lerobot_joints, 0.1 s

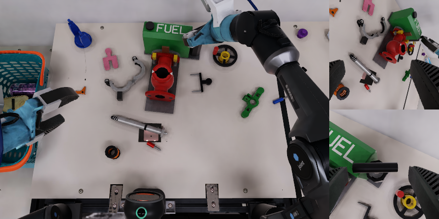R joints 13 112 -93 12 39 -20, 511 -124 142, 55 27 -79, 46 -89 2, 82. L joints 22 56 -41 -50 62 5, 258 218 206, 61 -48 -64, 33 -58 75, 93. Camera 106 -15 709, 28 1 -96, 0 -100 -1
{"right_j1.pos": 13.0, "right_j2.pos": 111.8, "right_j3.pos": -93.1, "right_j4.pos": 12.0, "right_j5.pos": 39.2, "right_j6.pos": -19.9, "right_grip.pos": 88, "left_j1.pos": 22.2, "left_j2.pos": 55.7, "left_j3.pos": -41.2, "left_j4.pos": -50.3, "left_j5.pos": 61.5, "left_j6.pos": 4.7, "left_grip.pos": 99}

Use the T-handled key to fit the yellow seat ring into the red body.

{"right_j1.pos": 13.6, "right_j2.pos": 113.1, "right_j3.pos": -93.9, "right_j4.pos": 12.4, "right_j5.pos": 38.3, "right_j6.pos": -20.5, "right_grip.pos": 88, "left_j1.pos": 22.2, "left_j2.pos": 55.7, "left_j3.pos": -41.2, "left_j4.pos": -50.3, "left_j5.pos": 61.5, "left_j6.pos": 4.7, "left_grip.pos": 100}
